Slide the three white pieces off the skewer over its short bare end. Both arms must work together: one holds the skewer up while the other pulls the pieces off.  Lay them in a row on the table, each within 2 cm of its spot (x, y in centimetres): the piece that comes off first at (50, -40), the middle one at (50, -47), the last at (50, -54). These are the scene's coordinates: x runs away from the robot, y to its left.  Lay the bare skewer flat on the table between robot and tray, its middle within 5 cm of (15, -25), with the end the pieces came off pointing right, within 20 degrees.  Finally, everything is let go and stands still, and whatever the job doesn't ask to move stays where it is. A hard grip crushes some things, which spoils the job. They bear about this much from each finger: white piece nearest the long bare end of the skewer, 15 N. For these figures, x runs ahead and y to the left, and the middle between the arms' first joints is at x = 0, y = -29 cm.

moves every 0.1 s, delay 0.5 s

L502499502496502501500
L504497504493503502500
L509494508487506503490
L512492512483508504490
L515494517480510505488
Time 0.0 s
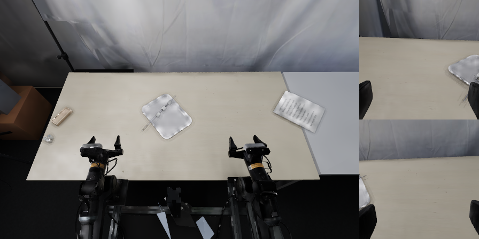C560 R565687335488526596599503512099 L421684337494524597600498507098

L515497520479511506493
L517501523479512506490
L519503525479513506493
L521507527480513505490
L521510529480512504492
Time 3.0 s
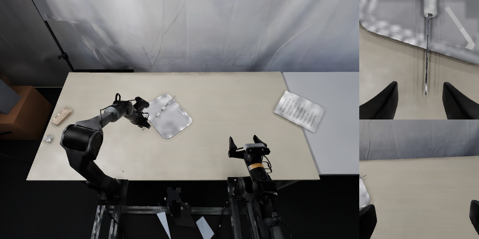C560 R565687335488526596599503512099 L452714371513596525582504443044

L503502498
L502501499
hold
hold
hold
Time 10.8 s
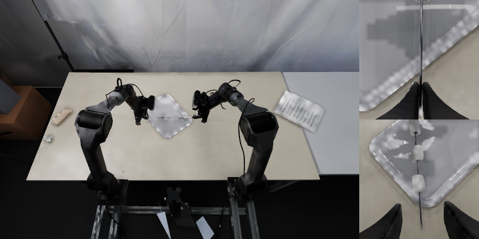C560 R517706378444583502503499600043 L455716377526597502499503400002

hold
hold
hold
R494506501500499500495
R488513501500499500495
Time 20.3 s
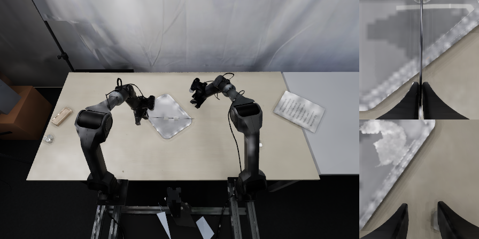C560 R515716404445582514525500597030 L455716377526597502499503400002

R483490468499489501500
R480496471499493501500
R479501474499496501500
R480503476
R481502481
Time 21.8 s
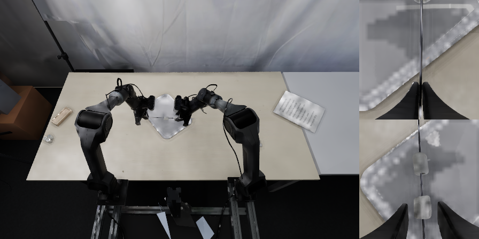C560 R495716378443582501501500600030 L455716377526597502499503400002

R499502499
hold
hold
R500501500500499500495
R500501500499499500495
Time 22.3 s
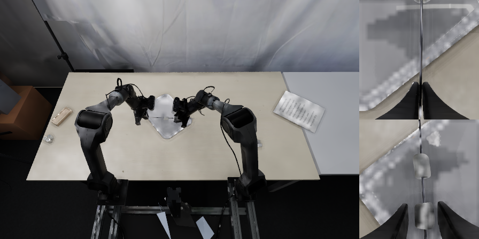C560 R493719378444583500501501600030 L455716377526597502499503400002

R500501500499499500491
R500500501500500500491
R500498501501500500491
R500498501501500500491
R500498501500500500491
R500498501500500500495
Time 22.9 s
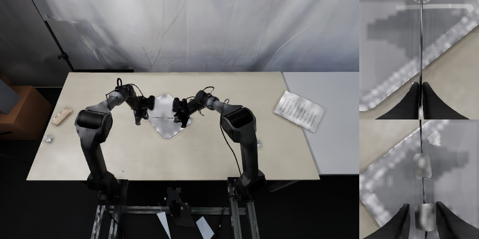C560 R493720378444583500501501600023 L455716377526597502499503400002

R500498501500500500495
R512498500500500500495
R522497499500500500505
R535498498
R541499496
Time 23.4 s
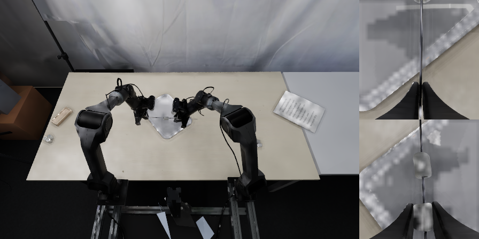C560 R493720378444583500501501600018 L455716377526597502499503400002

R542499495
R542499495
R541499494
R541499494
R541499493
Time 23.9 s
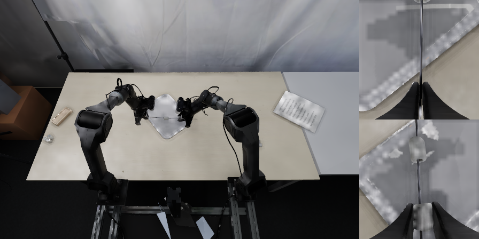C560 R502720379444583501502500600018 L455716377526597502499503400002

R542499493
R541499501499502500500
R541500510499506500500
R536500512499507500500
R524499523499508500500
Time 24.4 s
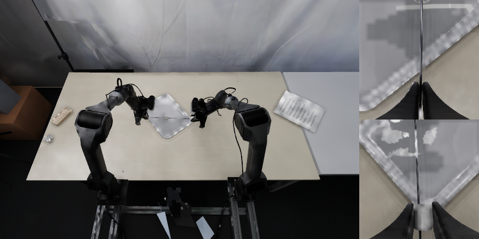C560 R519720378444583501502500600018 L455716377526597502499503400002

R514500531499509500500
R509501537498510501500
R506502526497508501500
R507503527497509501500
R507503531497509501500
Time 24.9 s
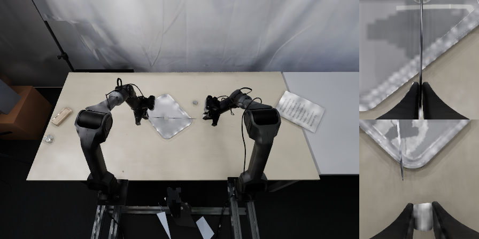C560 R534719384444583507510498599018 L455716377526597502499503400002

R507502538498511501500
R507502527498509500500
R506508522497508500500
R506514520497507500500
R506516520498507500500
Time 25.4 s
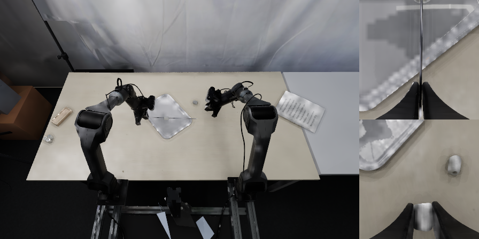C560 R536719397445582514522498598018 L455716377526597502499503400002

R506515517499507500500
R506512515499506500500
R506511511500505500500
R505511507500503500500
R505511504
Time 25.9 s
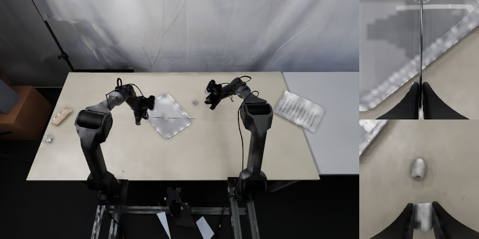C560 R537722409446582519533500594018 L455716377526597502499503400002

R504511504
R504510504
R503510504
R503507503
R503504503
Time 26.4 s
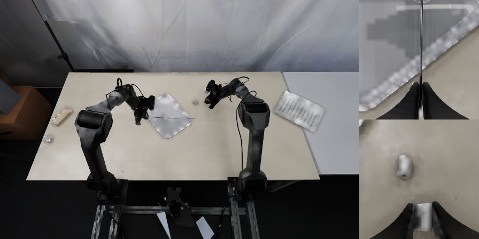C560 R538727412448583520537501593018 L455716377526597502499503400002

R503502502
R503501502
R503501502
R503501502
R503501502
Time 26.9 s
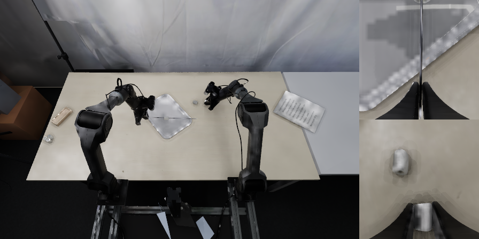C560 R538730412448583520537501593018 L455716377526597502499503400002

R502501501
hold
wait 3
R500500500500500500514
R500500500500500500513
R500500499500500500507
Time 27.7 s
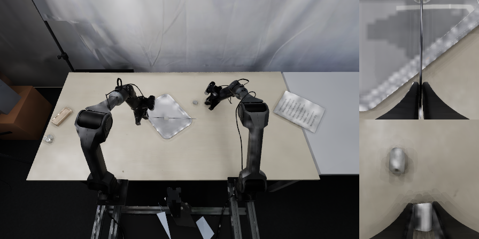C560 R538730413447582521538501593018 L455716377526597502499503400002

hold
hold
hold
R498489498
R496476496
R483463487499496500500
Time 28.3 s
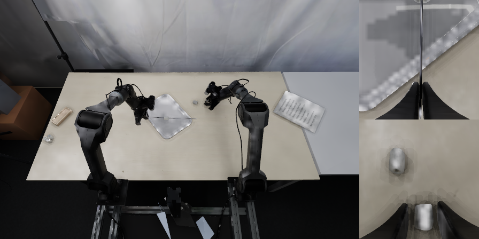C560 R538730413447582521538500593030 L455716377526597502499503400002

R471453478499490500500
R461465471498487500500
R456479467498487499500
R457490467498488499500
R470495475498492499500
R472494477498492499500
R469493476499491500500
R464492472499490500500
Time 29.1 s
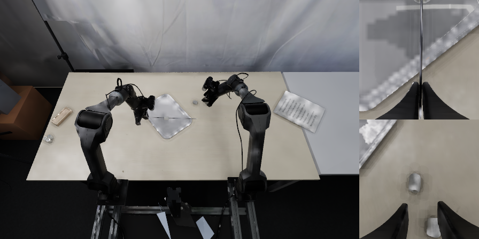C560 R530716408446582519530498595030 L455716377526597502499503400002

R471493477499492500500
R470493477499492500500
R467492475499491500500
R463491472499490500500
R470492477499492500500
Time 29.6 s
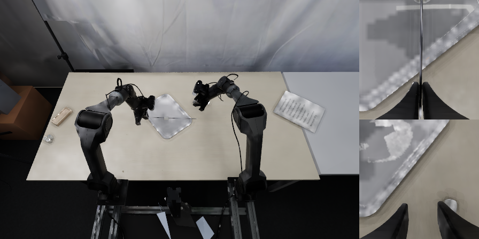C560 R517715400445583511519500598030 L455716377526597502499503400002

R470492476499493500500
R468492474499494500500
R464491471499494500500
R472493478499496500500
R472499482
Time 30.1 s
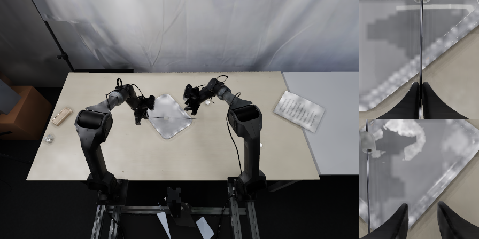C560 R504713392444583505507499600030 L455716377526597502499503400002

R473504485
R473507487
R475508488
R480507490
R485510493
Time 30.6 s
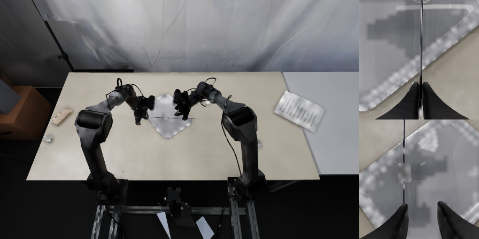C560 R493712383444583499500501600030 L455716377526597502499503400002

R489511496
R490511498
R490509498
R490508498
R490507499
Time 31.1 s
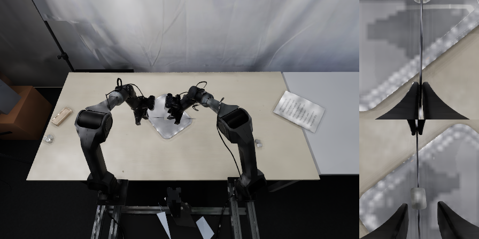C560 R484714379444583500499500600030 L455716377526597502499503400002

R490506499
R491504499
R493501499
R494499499
R494498500
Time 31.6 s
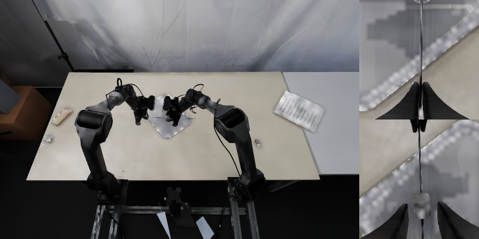C560 R482719379444583499500501600030 L455716377526597502499503400002

R495498500
R495498499
R496499499
R497500499
hold
hold
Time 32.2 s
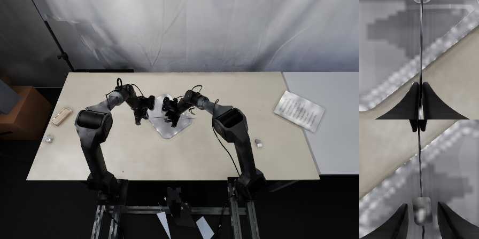C560 R481720379444583500501501600030 L455716377526597502499503400002

hold
hold
R501500501500500500495
R501500501500500500495
R501500500500500500494
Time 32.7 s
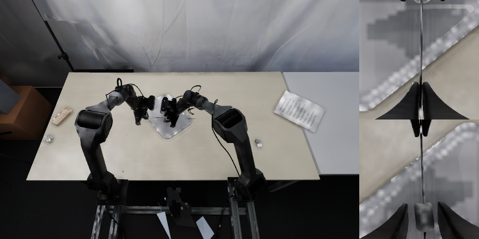C560 R480720378444583500500501600030 L455716377526597502499503400002

R501500500500500500494
R501500500500500500494
R501500500500500500494
R501500500500500500494
R501500500500500500494
R501500500500500500495
R500500500500500500495
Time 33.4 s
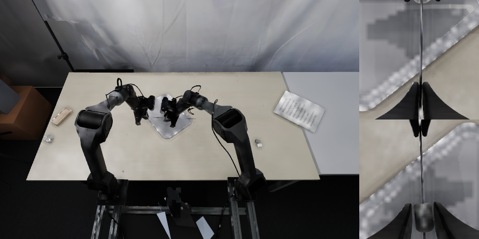C560 R480720378444583500500501600020 L455716377526597502499503400002

R511499499500500500507
R521497498
R532498497
R538499498
R540499497
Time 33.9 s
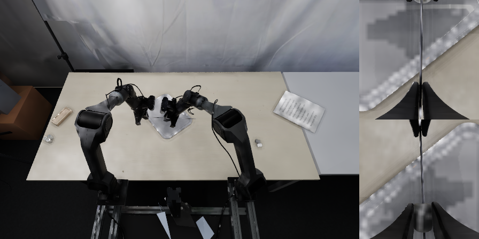C560 R480720378444583500500501600018 L455716377526597502499503400002

R540499497
R540498497
R539498497
R539498496
R539498495
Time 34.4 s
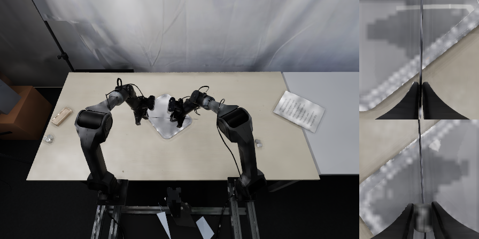C560 R491720378444583500502501600018 L455716377526597502499503400002

R539497494500498500500
R538497493
R538497493
R539498492
R541499495499499500500
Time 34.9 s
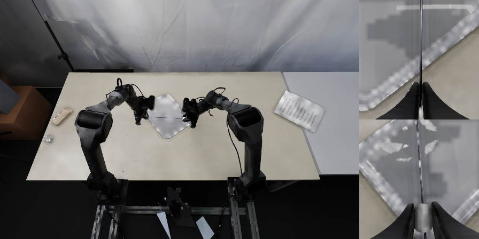C560 R508721378444583501502500600018 L455716377526597502500503400002

R543499498499501500500
R539499499499502500500
R533498509500503500500 L500501491
R527498519500505500500 L499502482
R525498527499506500500 L499503476500499501499
